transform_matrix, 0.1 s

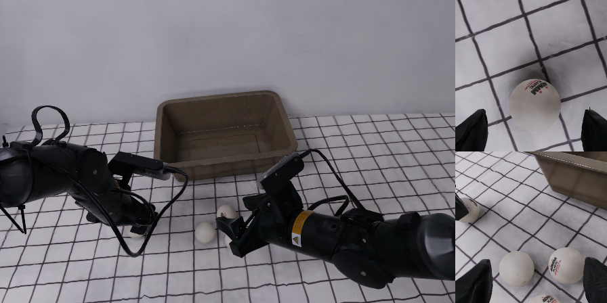R 288 19 105, 54 66 -52, 70 -69 -16, 57. L 306 218 55, 22 -1 -98, -27 -96 -5, 62. Camera 10 16 551, 69 3 -73, 0 -100 -4
right matrix: 0.463 0.704 0.539 0.288 0.282 -0.693 0.664 0.019 0.840 -0.155 -0.519 0.105; gripper: 0.057
left matrix: 0.939 -0.265 0.221 0.306 -0.269 -0.963 -0.013 0.218 0.216 -0.047 -0.975 0.055; gripper: 0.062

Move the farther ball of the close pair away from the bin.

right matrix: 0.502 0.639 0.583 0.309 0.135 -0.723 0.677 0.003 0.854 -0.261 -0.449 0.137; gripper: 0.058
left matrix: 0.937 -0.268 0.227 0.307 -0.271 -0.962 -0.015 0.218 0.222 -0.048 -0.974 0.042
